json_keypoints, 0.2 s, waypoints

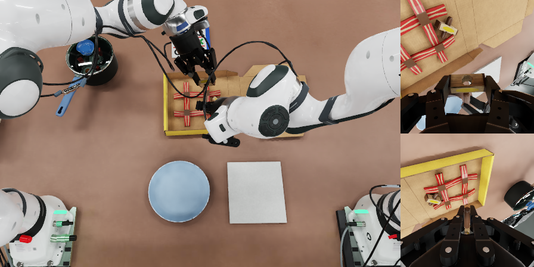R 318 10 164, 48 40 -78, -2 89 45, 12. L 405 10 178, -48 -41 -77, -15 -83 53, 52. Camera -108 16 1032, 36 1 -93, 0 -100 -1
{"right": {"points": [260.5, -38.3, 257.6, 318.8, -4.2, 157.1, 318.1, 24.2, 171.4]}, "left": {"points": [463.0, 59.1, 271.0, 399.6, -19.7, 197.2, 410.2, 40.1, 159.0]}}

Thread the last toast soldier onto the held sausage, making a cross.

{"right": {"points": [261.7, -38.5, 258.3, 320.0, 0.9, 160.6, 319.5, 18.8, 169.6]}, "left": {"points": [463.0, 59.1, 271.0, 402.6, -2.9, 186.5, 407.2, 23.3, 169.8]}}
